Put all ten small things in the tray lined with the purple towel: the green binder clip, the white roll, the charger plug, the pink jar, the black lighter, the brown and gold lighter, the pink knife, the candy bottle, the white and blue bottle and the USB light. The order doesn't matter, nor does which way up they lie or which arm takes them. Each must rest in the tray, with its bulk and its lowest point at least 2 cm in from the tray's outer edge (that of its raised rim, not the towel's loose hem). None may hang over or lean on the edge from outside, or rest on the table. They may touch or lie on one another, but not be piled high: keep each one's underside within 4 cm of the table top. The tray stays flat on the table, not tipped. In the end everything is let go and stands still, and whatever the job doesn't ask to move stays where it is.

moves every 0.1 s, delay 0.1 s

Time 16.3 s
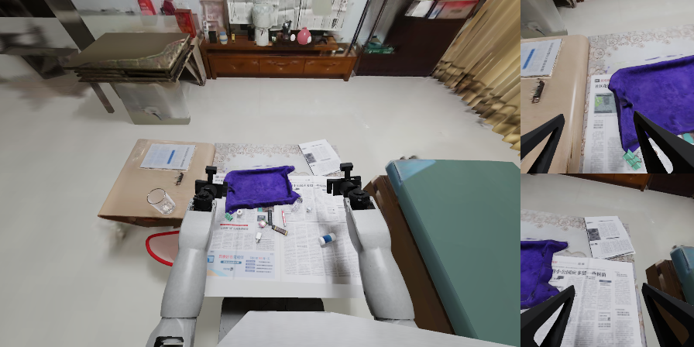C555 R590678366509560580599486500089e579651214 L447683366495563578599513496089e451651216 E500555

R500504500e500507500 L500504500e500507500
R500505500e500506500 L500505500e500506500
R500504500e500505500 L500504500e500505500
R500504500e500505500 L500504500e500505500
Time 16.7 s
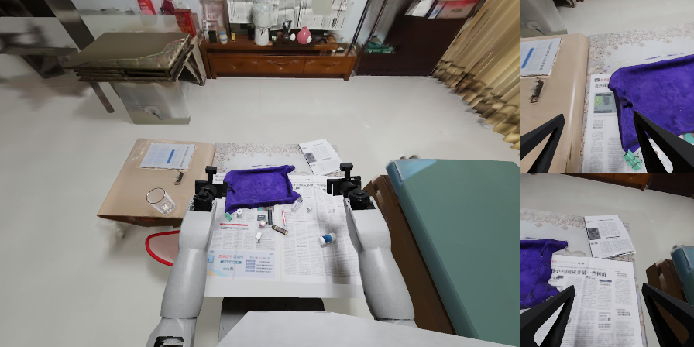C556 R591676360507560580599486502089e583649208 L448682358493563577599513498089e455650207 E500555

R500504500e500506500 L500503500e500506500
R500503500e501506500 L500503500e499506500
R501503500e501504500 L500503500e500504500
Re500502500 Le500502500
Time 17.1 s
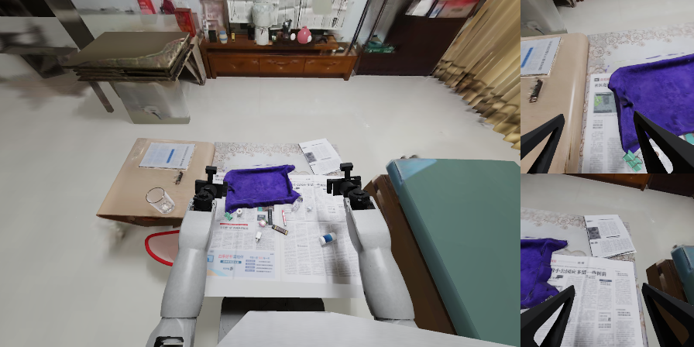C556 R591676360507560580599486502089e583649208 L448682358493563577599513498089e455649207 E500555

Re500501500 Le500501500
Re500501500 Le500501500
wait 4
R491506496495499506460 L507505493494503494465
R482511492489499511460 L514509486488506488465
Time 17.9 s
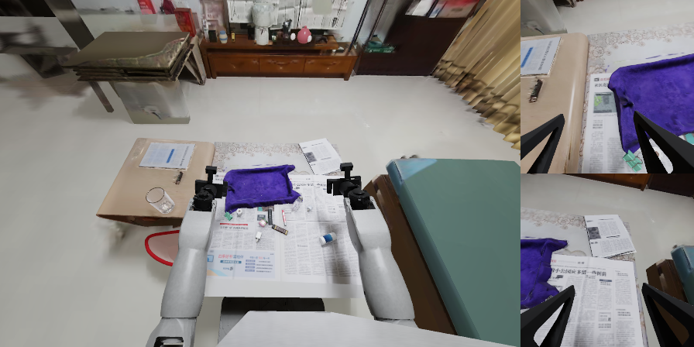C556 R590677359506562578599488503075e582649208 L450682356496566575599511496075e455649207 E500555

R469517488487498513468 L525513477486507487479
R459519487488498512489 L529517470486507490500
R453523483487497510500 L537520465486508492500
R450527480487496509500 L541525461485509494500
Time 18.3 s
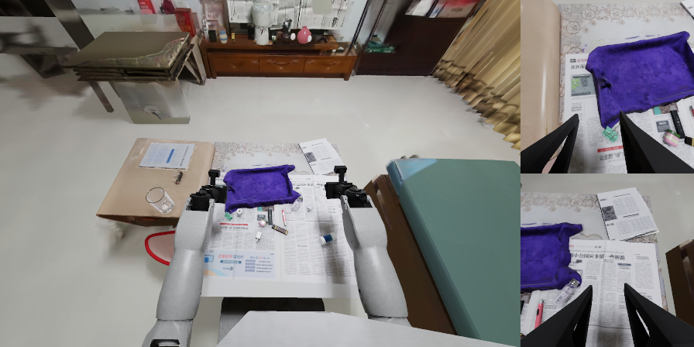C556 R577684353494576565600504505042e581649209 L462687346516578561599491485052e449648206 E500555

R470517489493498506500 L520516476491505498500e422484503
R478519487491498502500e568492510 L513518472488505503500e414478513
R481523485488498499500e570488520 L525521464485508504500e411472524
R466526482485496498500e558487528 L540527454481511507500e411465539
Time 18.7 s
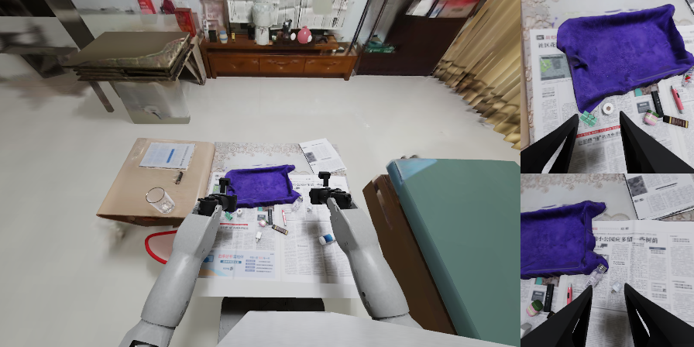C556 R564691347486582555599512507042e590648212 L471692339520583551597488481052e433645206 E500555

R455530478484495497500e541488533 L546532445478512510500e420463552
R454530478484496495500e524490537 L543534442482509515500e448475540
R460527482485497493500e509493538 L540535440487506519500e476488525
R466521490493499491500 L537533446493503515500e494498510
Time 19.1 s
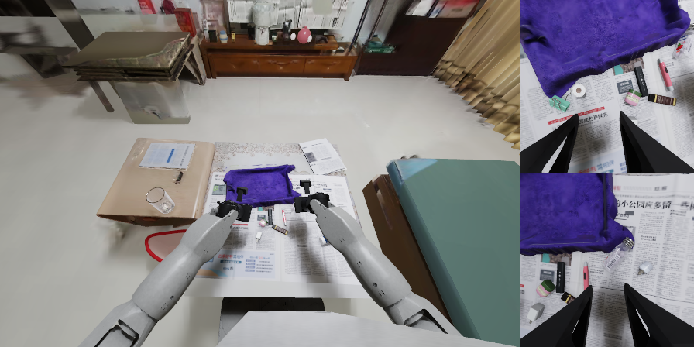C556 R543704336487593534599509511042e600645221 L486701324513593535596497473053e420640213 E500555

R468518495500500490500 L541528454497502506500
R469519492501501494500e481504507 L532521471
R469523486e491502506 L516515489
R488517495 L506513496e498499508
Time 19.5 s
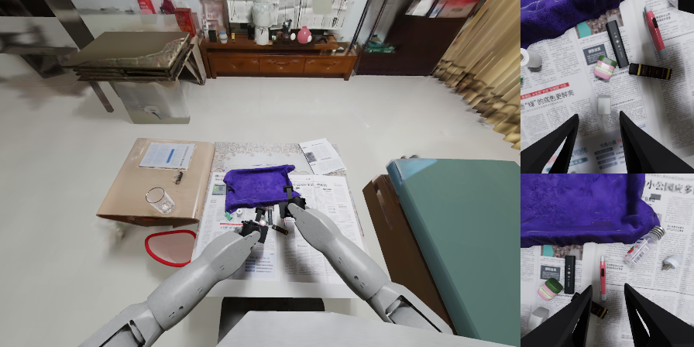C556 R529711331494594532599502512042e595645226 L500710310510594532596500471053e421640214 E500555

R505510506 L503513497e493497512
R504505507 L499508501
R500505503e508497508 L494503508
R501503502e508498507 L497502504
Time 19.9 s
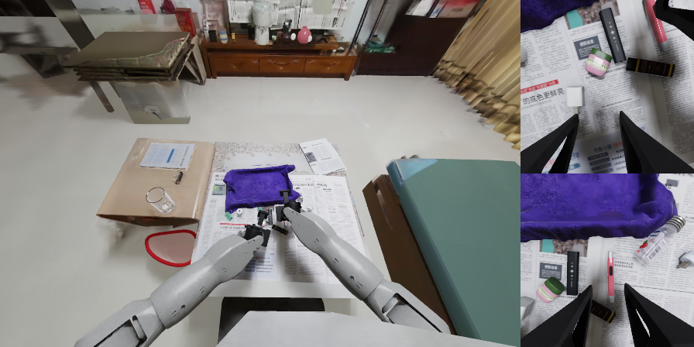C556 R530714332496594534599500511042e595645227 L501713308510594532596500471053e420639216 E500555

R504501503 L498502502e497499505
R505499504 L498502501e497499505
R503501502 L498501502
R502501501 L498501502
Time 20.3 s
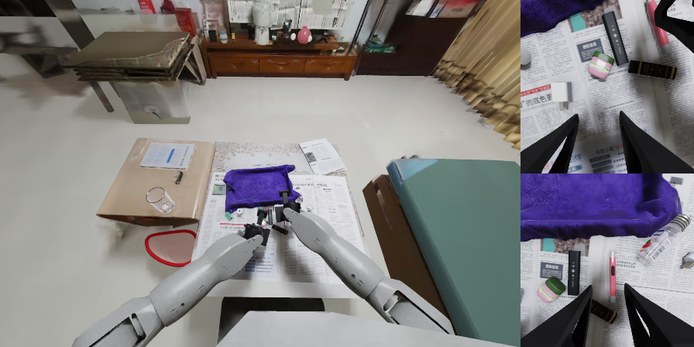C556 R531714332496594533599501511042e596644228 L501713308510594532596500471053e419639217 E500555

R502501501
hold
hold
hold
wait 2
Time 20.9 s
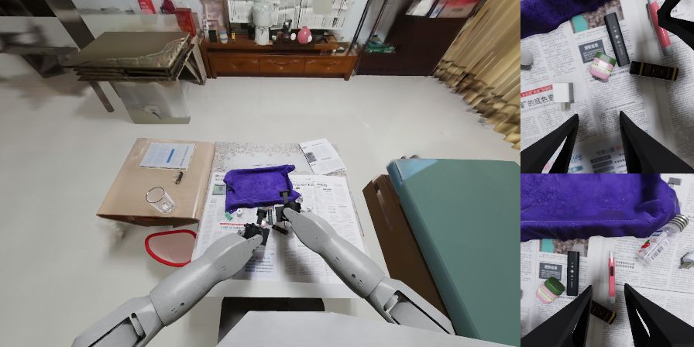C556 R531714332496594533599500511042e596644228 L500713309509594533596500471053e419639218 E500555

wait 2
R501504501 L493501507
R502508502 L486501514
R501511501 L480502518
R499513500e506498508 L478501521e484490519
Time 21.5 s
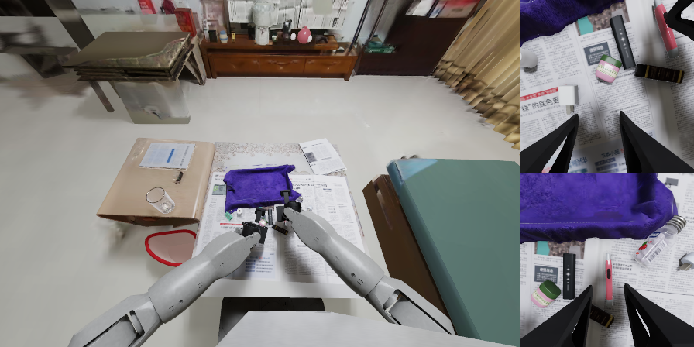C556 R533716334497594534600499510042e597644229 L496714312509594533596500472053e417637220 E500555

R497513498e507497509 L481506518e485489521
R500512500 L482509519
R502511502 L487516514
R500513500 L494523506
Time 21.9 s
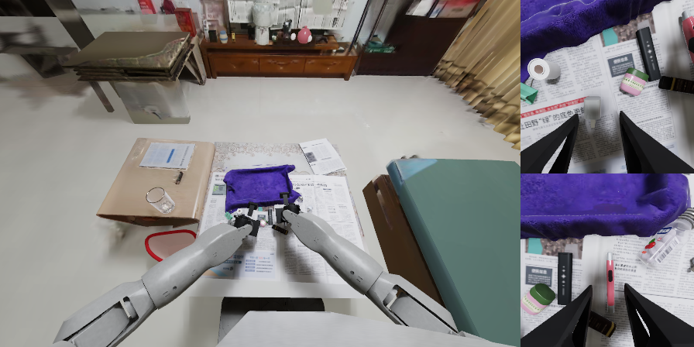C556 R533721334497594534600499510042e598643231 L489717320509594533596501472053e413634226 E500555

R498513499 L499521501e500498511
R497513498 L501515500e498497512
R498509499 L498506504
R497505500e505498507 L495501509
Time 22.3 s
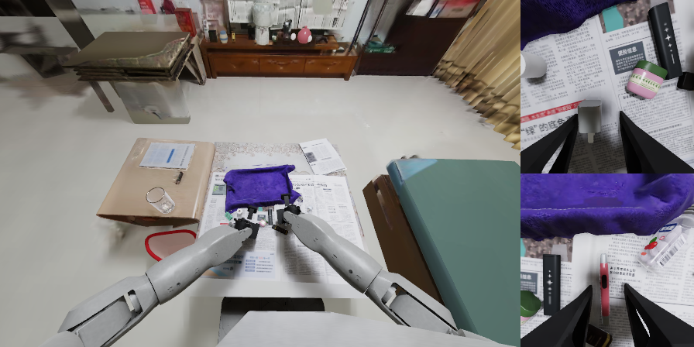C556 R534725334498594534600499510042e598643232 L489724319510594532596500471053e413634229 E500555

R497502500e505498506 L496501504
R499500501
R502500502
L501501499
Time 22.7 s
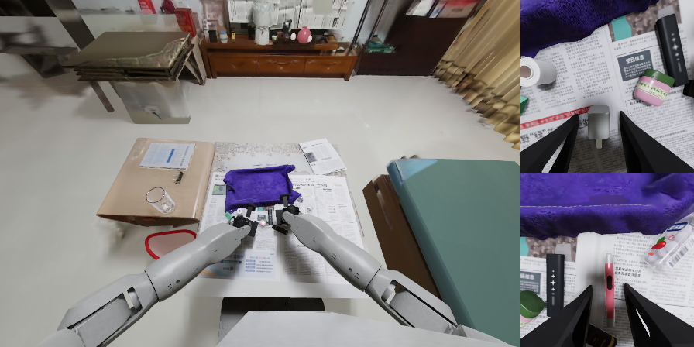C556 R533725334497594534599500510042e598642234 L488724320509594532596501472053e413633230 E500555

R498502499 L502501499
R499501499
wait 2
R499502499
hold
R499501500500500501460 L500501500500500500460
R500500500500500501460 L500500500500500500460
